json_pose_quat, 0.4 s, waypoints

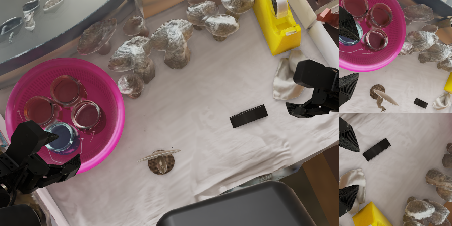R 308 -297 171, 27 30 -92, 85 -53 8, 61. L 302 242 234, 26 -46 -85, -82 -57 6, 61. Camera 168 42 1230, 15 -4 -99, -25 -97 0
{"right": {"position": [0.308, -0.297, 0.171], "rotation": [0.064, -0.852, -0.482, -0.193], "gripper": 0.061}, "left": {"position": [0.302, 0.242, 0.234], "rotation": [0.153, 0.856, -0.437, 0.231], "gripper": 0.061}}

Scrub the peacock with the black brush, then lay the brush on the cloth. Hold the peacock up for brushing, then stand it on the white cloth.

{"right": {"position": [0.298, -0.244, 0.092], "rotation": [0.082, -0.740, -0.662, -0.091], "gripper": 0.059}, "left": {"position": [0.253, 0.120, 0.196], "rotation": [0.205, 0.743, -0.610, 0.185], "gripper": 0.060}}
